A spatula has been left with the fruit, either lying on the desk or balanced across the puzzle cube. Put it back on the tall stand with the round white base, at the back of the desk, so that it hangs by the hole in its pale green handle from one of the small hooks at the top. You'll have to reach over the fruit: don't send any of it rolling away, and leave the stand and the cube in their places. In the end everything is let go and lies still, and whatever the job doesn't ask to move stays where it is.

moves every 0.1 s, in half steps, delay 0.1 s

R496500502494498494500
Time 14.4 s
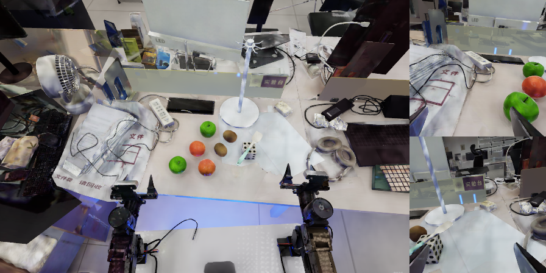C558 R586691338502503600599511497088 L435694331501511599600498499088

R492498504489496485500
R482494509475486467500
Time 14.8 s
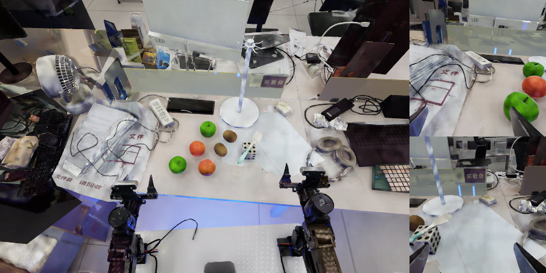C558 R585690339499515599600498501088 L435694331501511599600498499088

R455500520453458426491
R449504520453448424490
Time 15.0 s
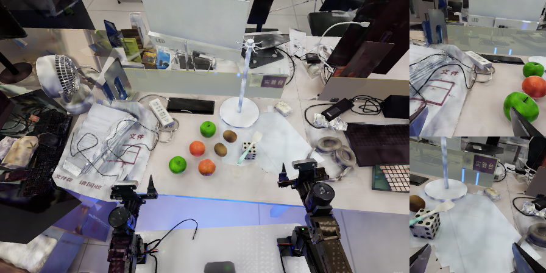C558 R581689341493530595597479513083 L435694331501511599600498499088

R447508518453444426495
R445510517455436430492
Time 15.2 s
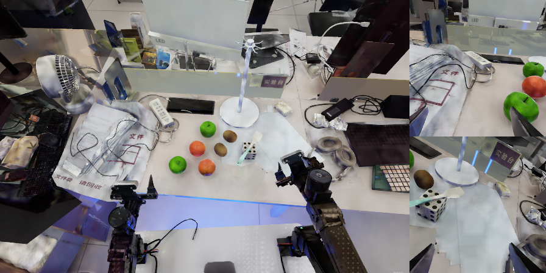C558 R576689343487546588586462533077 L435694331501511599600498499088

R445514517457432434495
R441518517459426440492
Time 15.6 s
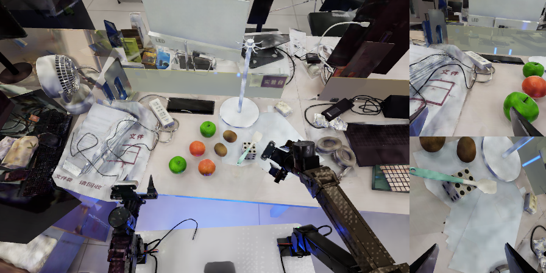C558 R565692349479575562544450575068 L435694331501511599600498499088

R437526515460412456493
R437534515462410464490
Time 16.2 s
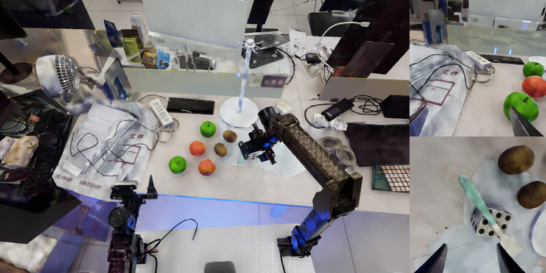C558 R547701359479597510457481588051 L435694331501511599600498499088

R461554512460420494493
R478538505470442499494
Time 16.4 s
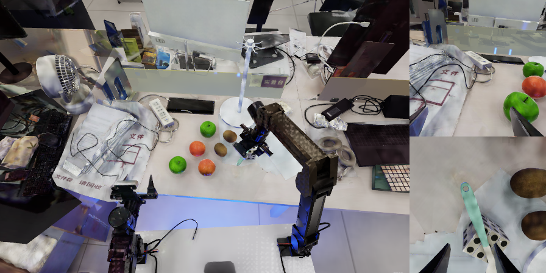C558 R543707363481598493435493576045 L435694331501511599600498499088

R488526495478460501500
R494506490488480501500
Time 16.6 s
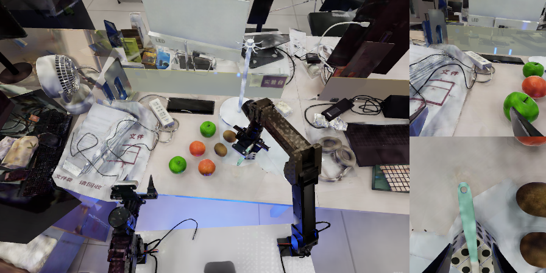C558 R541711365484597483423499564041 L435694331501511599600498499088

R499498488492490502500
R499494488494496500500
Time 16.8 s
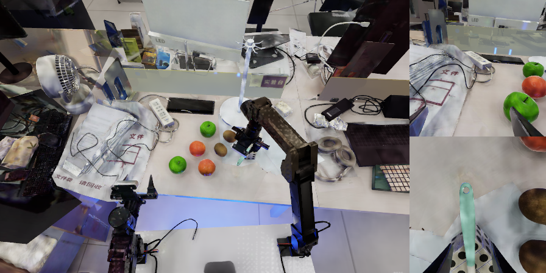C558 R541712365485597480420500560041 L435694331501511599600498499088

R499496488
R499498486
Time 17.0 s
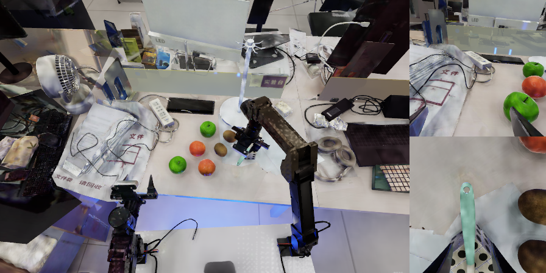C558 R541712365485597480419500559041 L435694331501511599600498499088

R499496486
R498498490
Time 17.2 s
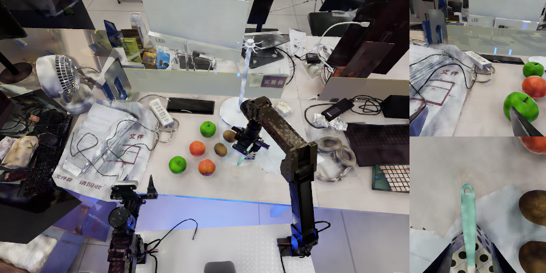C558 R541712364485597479419501559041 L435694331501511599600498499088

R500498494
hold
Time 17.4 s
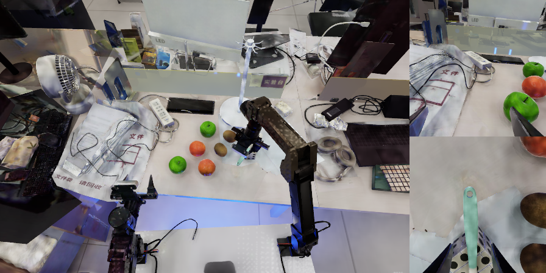C558 R541712363485596477419501559041 L435694331501511599600498499088

hold
hold
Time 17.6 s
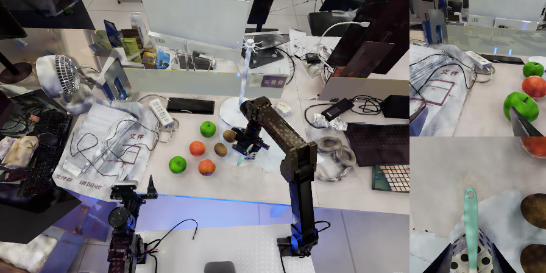C558 R541712363485596477419502559041 L435694331501511599600498499088

hold
R500510500498500502500
R502520500496498504500
R502528502496496506500
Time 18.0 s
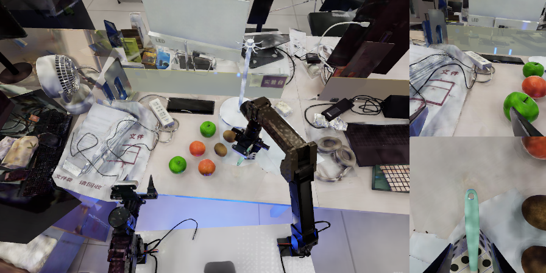C558 R540713363485596476419502558041 L435694331501511599600498499088

R502532504496496504500
R502526506
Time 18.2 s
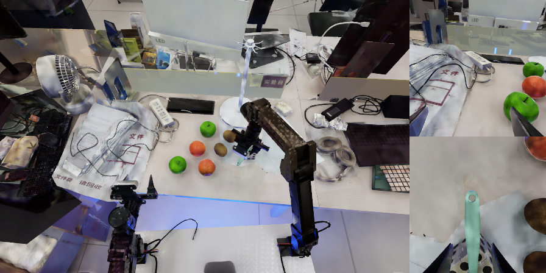C558 R541715363484595474418501557041 L435694331501511599600498499088

R500520504
R500514504500500502493
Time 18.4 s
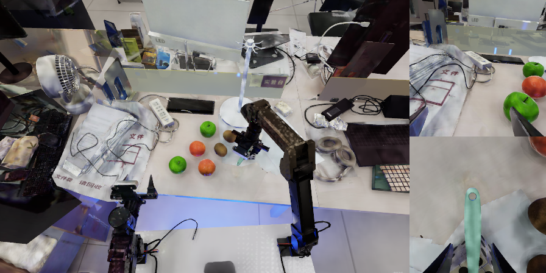C558 R541717363483595473418502557041 L435694331501511599600498499088

R500512502500502502493
R500508502500502500462
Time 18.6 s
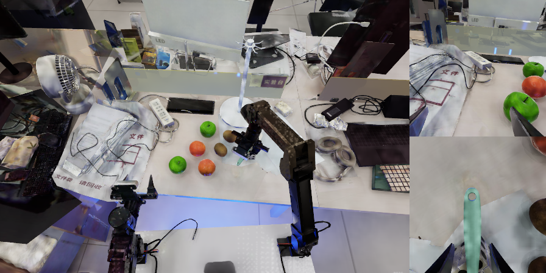C558 R541718363483595473418501557037 L435694331501511599600498499088

R500504504500500500465
R500502504502500500479
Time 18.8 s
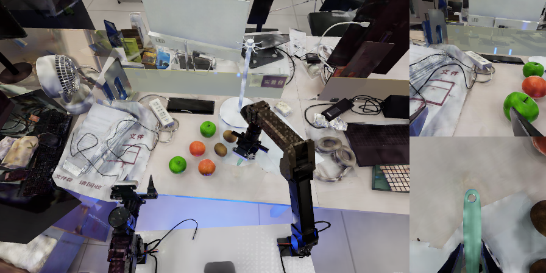C558 R541719363483595473418501557019 L435694331501511599600498499088

R502502504502502500485
R502502502500502500485
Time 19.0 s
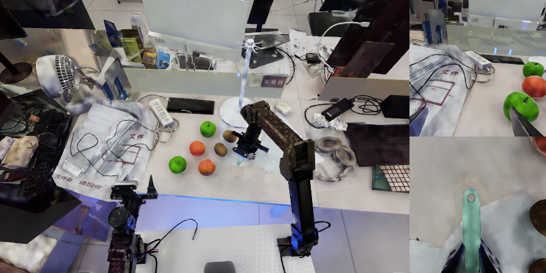C558 R541719363483595473418501557016 L435694331501511599600498499088

R502500502500500500485
hold
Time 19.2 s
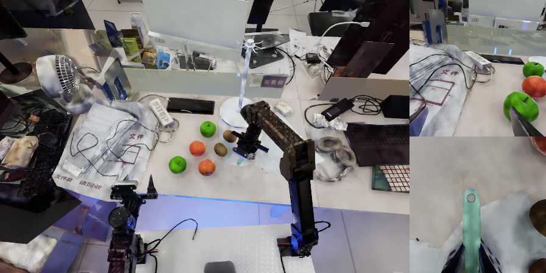C558 R541719363483595473418501557016 L435694331501511599600498499088

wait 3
R500488500502504500490
R500474502504508500490
R502436506512522501490
R504404508518536503490
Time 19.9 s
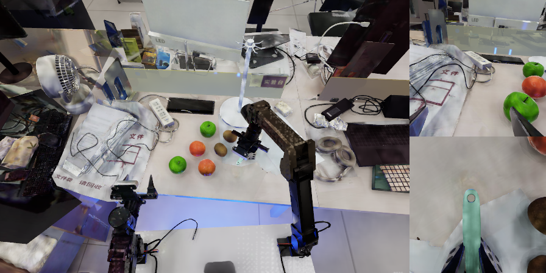C558 R541717363482595475419500559016 L435694331501511599600498499088

R511376519526556509490
R515366527529570513490
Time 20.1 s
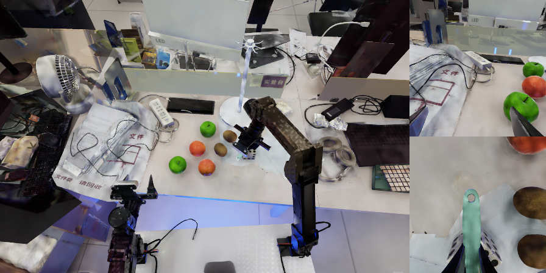C558 R541707364478596484427495568016 L435694331501511599600498499088

R520364539533584522490
R520366547537592530490
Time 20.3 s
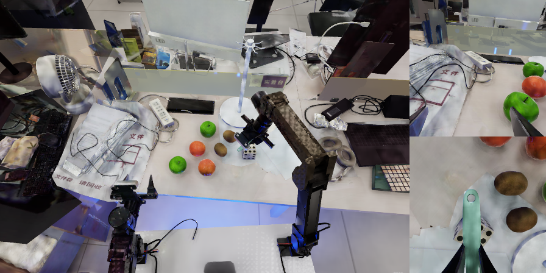C558 R543694367472596500445485582016 L435694331501511599600498499088

R521374555536594544490
R525380561536594552490
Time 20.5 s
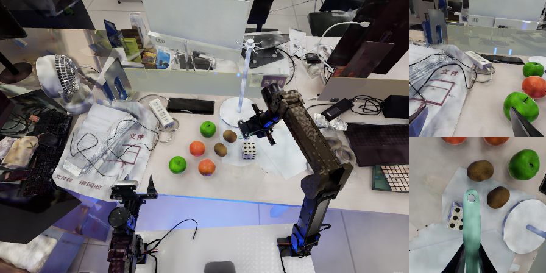C558 R546682371466592520472470591016 L435694331501511599600498499088

R525386569533590564490
R523388571535584570490
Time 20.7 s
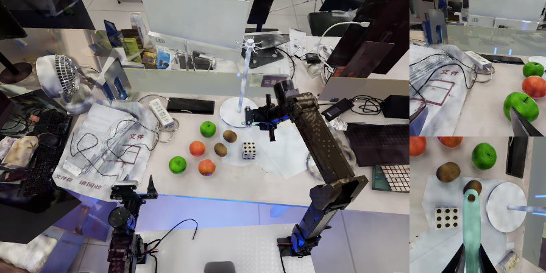C558 R549672376461583540505459591016 L435694331501511599600498499088

R521390575534576580490
R524388579536570586490
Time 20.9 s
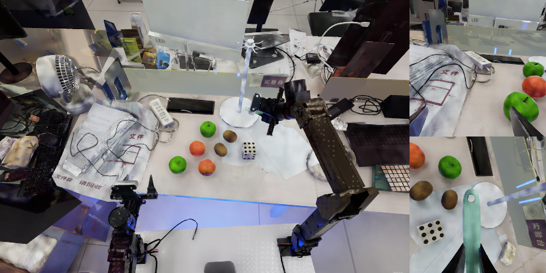C558 R551663382458570558536455581016 L435694331501511599600498499088

R522390583538560594490
R520390583540550598490
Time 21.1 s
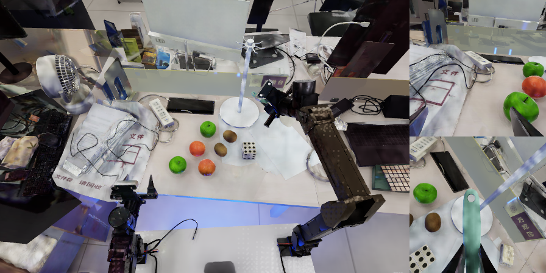C558 R554656388457553573564461566016 L435694331501511599600498499088

R514398581540536594490
R509406574538526588490
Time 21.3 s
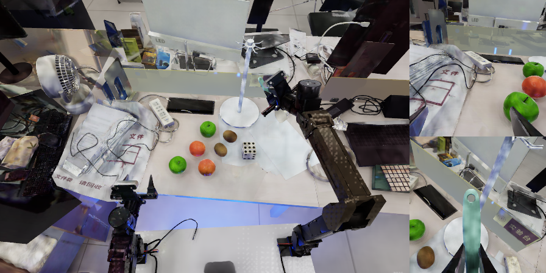C558 R556649396457533584582476551016 L435694331501511599600498499088

R499430558527514559490
R496450542517508533490
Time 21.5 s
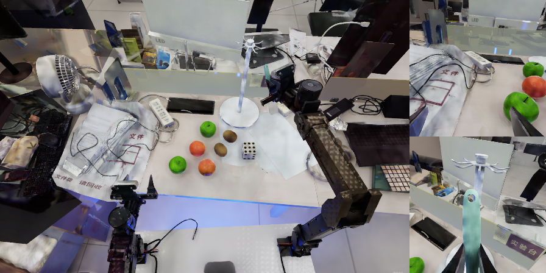C558 R556643403458515589590492544016 L435694331501511599600498499088

R499464520511504515490
R504470508512504507490
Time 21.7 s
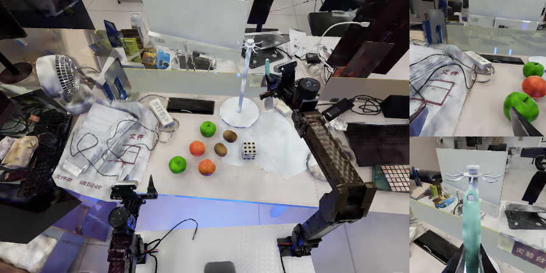C558 R556641406458510590591499542016 L435694331501511599600498499088

R502476502510502504490
R502480502508502502490
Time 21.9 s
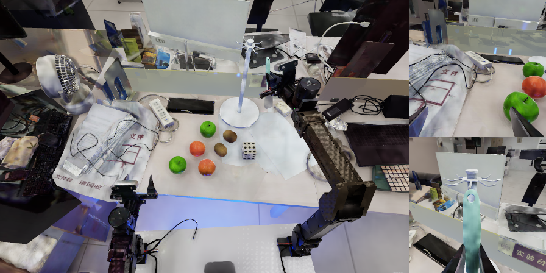C558 R556640406458508591591499542016 L435694331501511599600498499088

R502482502508502502490
R502482502506502502490
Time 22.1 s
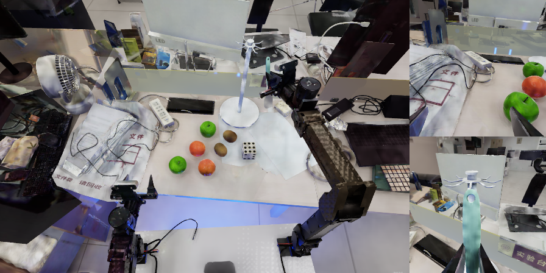C558 R556640406458507591591499542016 L435694331501511599600498499088

R502486502506502502490
R502492500
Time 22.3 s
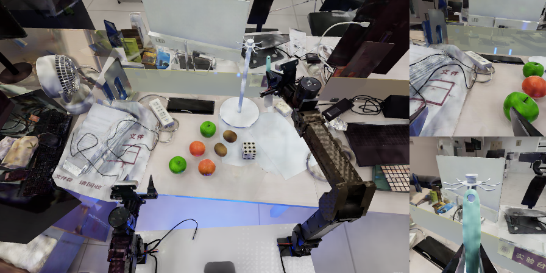C558 R556639407459506591591499542016 L435694331501511599600498499088

R500494500
hold
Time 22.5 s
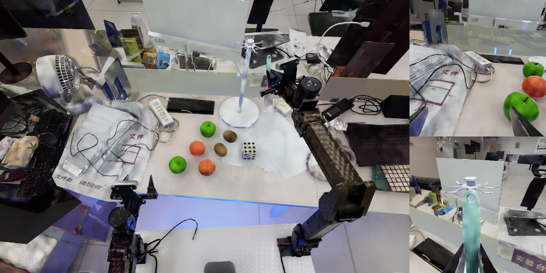C558 R556638407459504591591499541016 L435694331501511599600498499088

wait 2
R491504512
R485510525498502500490
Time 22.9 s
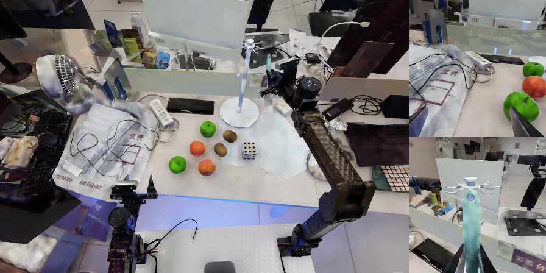C558 R556638407459504591591499541016 L435694331501511599600498499088

R480512535
R480512535498504500490
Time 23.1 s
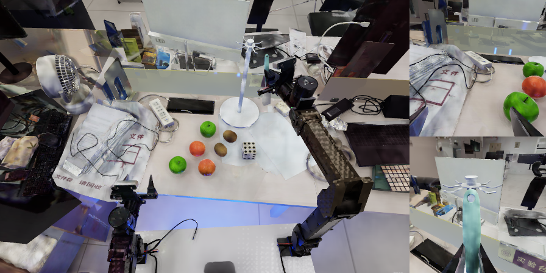C558 R554639410459505591591499541016 L435694331501511599600498499088

R483508527
R485506519
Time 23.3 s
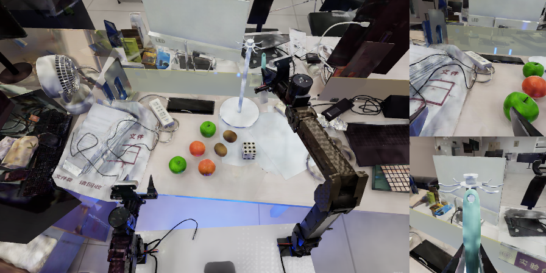C558 R552641413460506592592500540016 L435694331501511599600498499088

R491500512
R494498510
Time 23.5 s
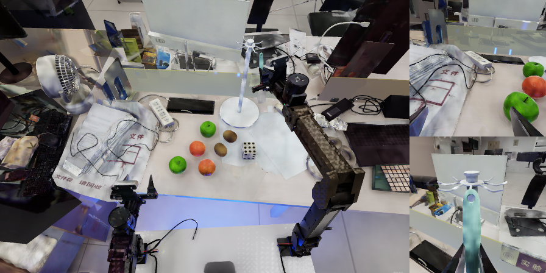C558 R551642414461506592592500539016 L435694331501511599600498499088

R494496506
R496498504
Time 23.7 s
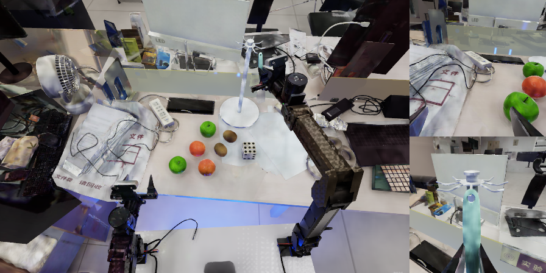C558 R551642415461506592592500539016 L435694331501511599600498499088

R498496502
R500496502
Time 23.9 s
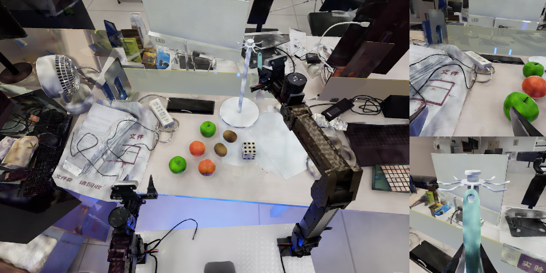C558 R550642415461506592592500539016 L435694331501511599600498499088

R500496502
R500494502
R500496500
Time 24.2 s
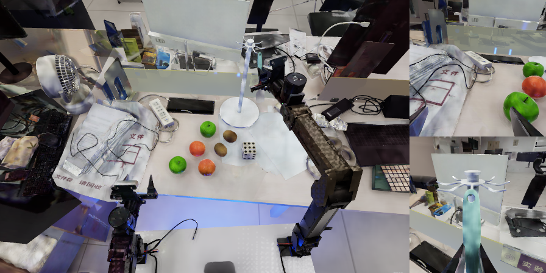C558 R550642416461506592592500539016 L435694331501511599600498499088

hold
hold
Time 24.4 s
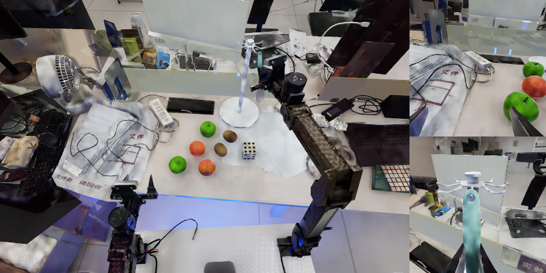C558 R550642416461506592592499539016 L435694331501511599600498499088

hold
R498500502
R496498502
R496498502
R496500502
